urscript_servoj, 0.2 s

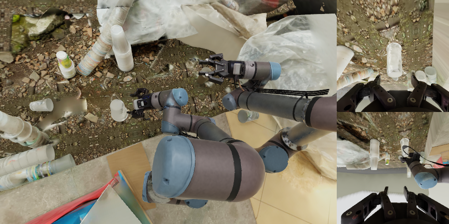R joints -76 -105 -134 41 141 -13, 469 6 454, 39 90 -18, -92 40 1, 48. L joints 65 -79 141 -153 -44 -88, 470 328 221, 32 65 -69, -90 44 0, 87. Camera 173 378 1125, 21 -24 -95, -33 -93 16
servoj([-1.3194, -1.8305, -2.3355, 0.7141, 2.4615, -0.2190]) # right
rq_move(114) # right
servoj([1.1291, -1.3701, 2.4655, -2.6716, -0.7659, -1.5381]) # left
rq_move(2) # left

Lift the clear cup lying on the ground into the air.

servoj([-1.3083, -1.8845, -2.3155, 0.7758, 2.4865, -0.2187]) # right
rq_move(116) # right
servoj([1.1334, -1.3174, 2.4528, -2.6842, -0.7556, -1.5860]) # left
rq_move(0) # left
